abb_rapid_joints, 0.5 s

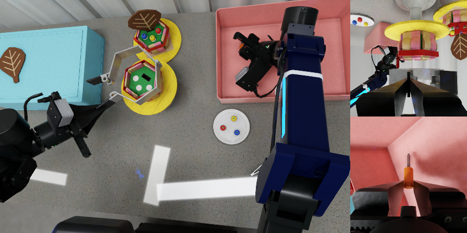R joints -11 159 132 -43 -32 -158, 589 -250 48, 35 51 -79, -34 -71 -61, 15. L joints -8 106 44 34 44 23, 411 76 202, 53 -77 -36, 82 57 0, 4. Camera 322 -210 726, 13 21 -97, 3 -98 -21
T_ROB_R: MoveAbsJ [-10.6,159.1,132.4,-42.9,-31.8,-158.1], vmax, fine, tool0;
T_ROB_R: g_MoveTo 15.4;
T_ROB_L: MoveAbsJ [-7.6,106.5,43.8,33.7,44.2,22.7], vmax, fine, tool0;
T_ROB_L: g_MoveTo 3.9;

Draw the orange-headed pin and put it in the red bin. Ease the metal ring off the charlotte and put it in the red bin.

T_ROB_R: g_MoveTo 0.0;
T_ROB_L: MoveAbsJ [-7.6,104.5,44.9,30.3,44.0,22.8], vmax, fine, tool0;
T_ROB_L: g_MoveTo 0.0;
